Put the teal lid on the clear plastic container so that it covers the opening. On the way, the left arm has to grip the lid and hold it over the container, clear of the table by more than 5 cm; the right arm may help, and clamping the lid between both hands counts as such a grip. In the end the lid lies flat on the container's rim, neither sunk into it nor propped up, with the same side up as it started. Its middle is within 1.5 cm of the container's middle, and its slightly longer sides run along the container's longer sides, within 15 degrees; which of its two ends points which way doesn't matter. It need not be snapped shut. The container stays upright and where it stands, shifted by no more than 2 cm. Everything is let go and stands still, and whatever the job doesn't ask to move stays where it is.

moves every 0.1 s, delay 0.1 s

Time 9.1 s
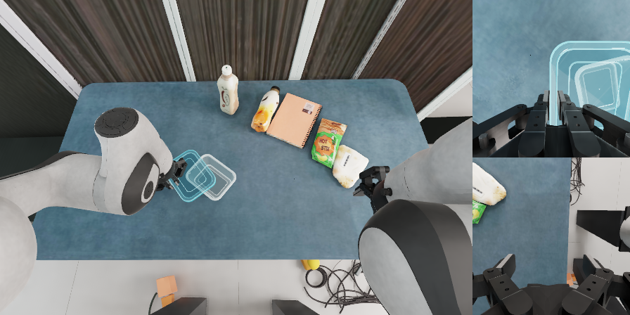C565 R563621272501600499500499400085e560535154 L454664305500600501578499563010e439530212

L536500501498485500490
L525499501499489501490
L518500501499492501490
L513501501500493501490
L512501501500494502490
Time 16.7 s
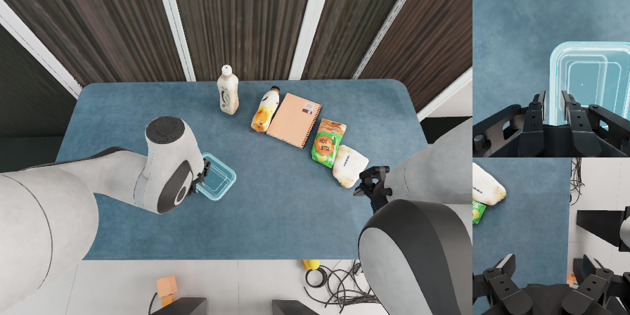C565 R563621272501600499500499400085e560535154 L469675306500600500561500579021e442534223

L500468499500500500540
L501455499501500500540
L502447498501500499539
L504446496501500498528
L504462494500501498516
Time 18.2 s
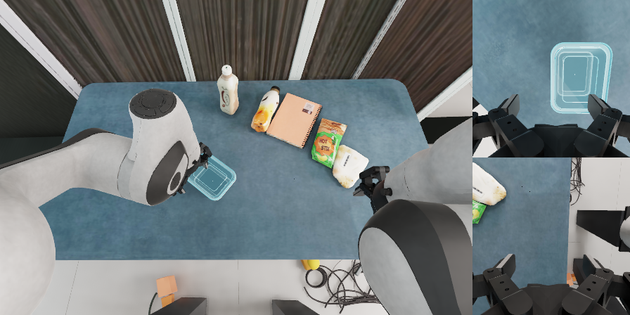C565 R563621272501600499500499400085e560535154 L469656305499600499562501579085e442530209

L498501502
L499501502
hold
hold
hold
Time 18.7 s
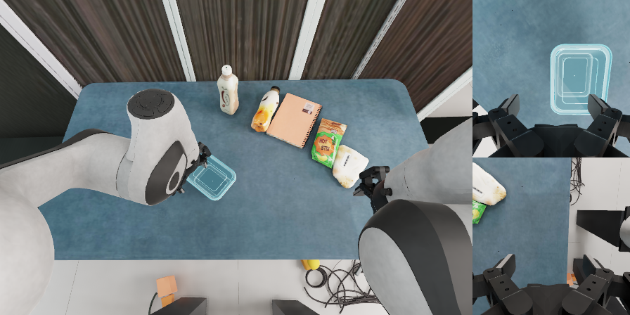C565 R563621272501600499500499400085e560535154 L469656306500600500562500579085e442530209

hold
hold
hold
hold
hold
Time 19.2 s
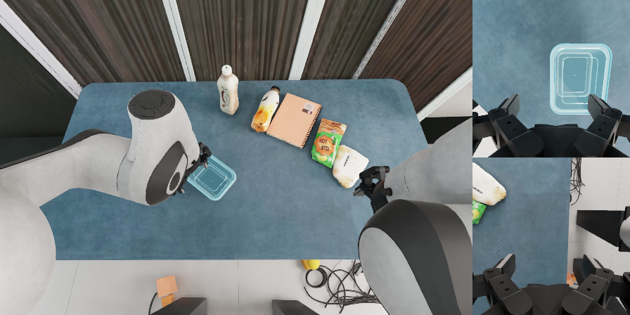C565 R563621272501600499500499400085e560535154 L469656306500600500562500579085e442530210

hold
hold
hold
hold
hold
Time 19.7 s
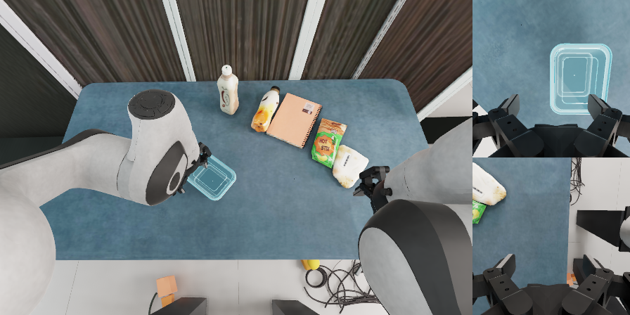C565 R563621272501600499500499400085e560535154 L469656306500600500562500579085e442530210

done
